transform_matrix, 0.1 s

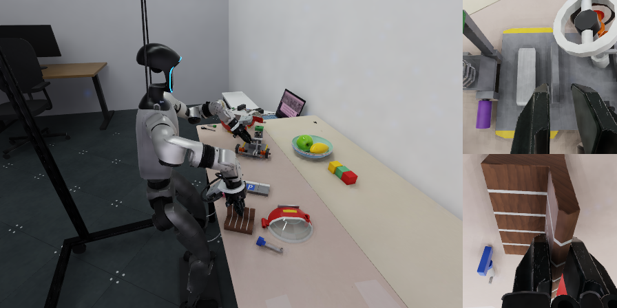R 222 -338 44, 20 -19 -96, 44 89 -8, 9. L 378 87 56, 63 -32 -71, -49 -87 -3, 18. Camera 69 -845 587, 20 83 -53, 97 -23 0
right matrix: -0.875 0.443 0.197 0.222 0.410 0.893 -0.187 -0.338 -0.259 -0.083 -0.962 0.044; gripper: 0.009
left matrix: 0.606 -0.488 0.628 0.378 -0.368 -0.872 -0.323 0.087 0.705 -0.035 -0.708 0.056; gripper: 0.018

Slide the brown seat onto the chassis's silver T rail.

right matrix: -0.869 0.452 0.200 0.224 0.419 0.889 -0.185 -0.337 -0.262 -0.077 -0.962 0.064; gripper: 0.000
